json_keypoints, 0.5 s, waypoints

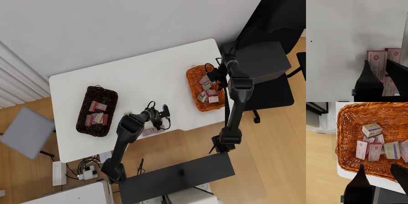R 327 -395 142, -31 13 -94, 95 7 -30, 58. L 234 2 46, 3 -20 -98, -100 -1 -3, 38. Camera -56 113 1428, 28 -8 -96, -26 -97 0
{"right": {"points": [363.9, -411.0, 255.0, 290.1, -397.6, 153.6, 363.9, -392.1, 130.3]}, "left": {"points": [230.5, 25.6, 163.6, 204.8, 1.4, 45.3, 262.7, 2.0, 46.8]}}

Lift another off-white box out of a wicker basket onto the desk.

{"right": {"points": [360.2, -389.7, 225.8, 312.4, -359.1, 111.7, 385.0, -403.9, 101.6]}, "left": {"points": [230.8, 24.4, 137.8, 222.9, 2.5, 19.7, 242.9, 2.7, 20.0]}}
